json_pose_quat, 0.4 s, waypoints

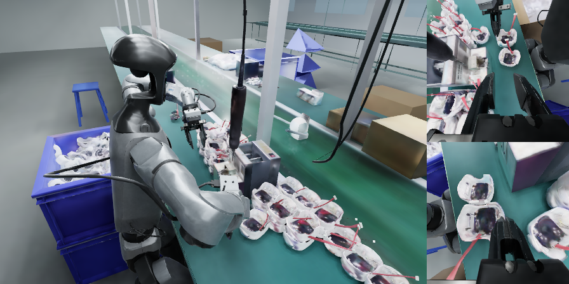R 173 -108 59, 13 65 -75, 94 -32 -11, 2. L 174 92 172, -3 -70 -72, -98 16 -11, 31. Camera -50 -572 583, 34 80 -50, 92 -39 0
{"right": {"position": [0.173, -0.108, 0.059], "rotation": [0.248, -0.772, -0.526, -0.255], "gripper": 0.002}, "left": {"position": [0.174, 0.092, 0.172], "rotation": [0.251, 0.586, -0.717, 0.281], "gripper": 0.031}}

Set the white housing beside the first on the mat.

{"right": {"position": [0.169, -0.110, 0.036], "rotation": [0.247, -0.775, -0.526, -0.249], "gripper": 0.000}, "left": {"position": [0.180, 0.117, 0.174], "rotation": [0.250, 0.610, -0.699, 0.278], "gripper": 0.032}}
